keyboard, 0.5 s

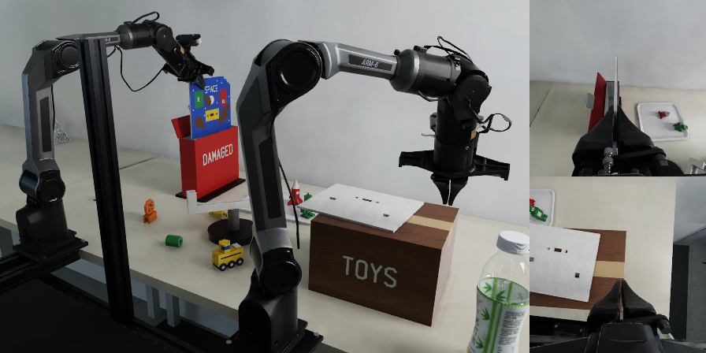R 318 273 723, 19 91 37, 89 0 -45, 4. L -186 151 1315, 39 63 67, 87 0 -50, 5. Camera 491, 0 31 95, 100 0 0

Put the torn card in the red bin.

R> x1 L> f14 s1 x5
